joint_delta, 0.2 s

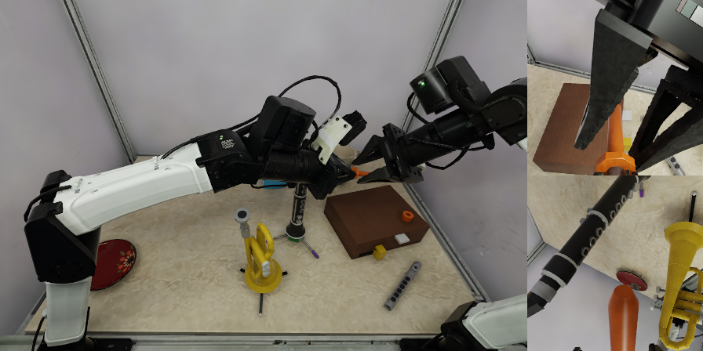R joints 33 76 100 -75 -20 113, 220 -187 346, 30 62 -73, -88 -13 -47, 37. L joints -70 115 122 -30 0 0, 208 -153 352, 32 -87 -38, -94 -35 0, 9. Camera -170 7 659, 77 0 -64, 0 -100 0

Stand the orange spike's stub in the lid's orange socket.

R500500500500500500467 L500500500500500500493
